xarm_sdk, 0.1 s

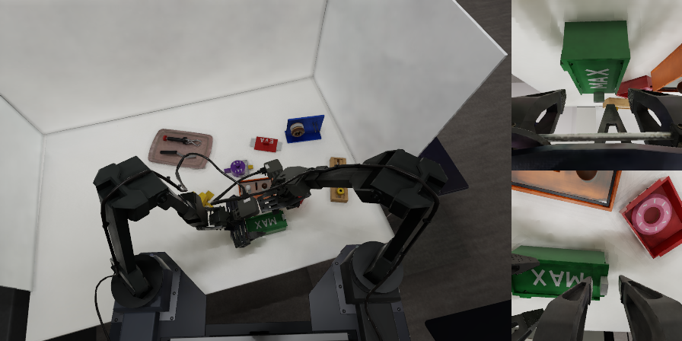R 205 -87 71, 0 -2 -100, 28 -96 2, 26. L 169 -10 63, 13 -74 -66, 99 17 0, 67. Camera -118 6 942, 47 -2 -88, -5 -100 -1
right.set_servo_cartesian([204.5, -87.4, 71.0, 179.1, 0.4, 16.3])
right.set_gripper_position(322)
left.set_servo_cartesian([169.2, -10.1, 63.3, 179.6, 48.5, 99.3])
left.set_gripper_position(846)

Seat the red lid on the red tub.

right.set_servo_cartesian([246.2, -86.1, 75.0, 180.4, 0.1, 21.2])
left.set_servo_cartesian([175.9, -6.5, 86.4, 178.6, 47.8, 96.7])
left.set_gripper_position(850)
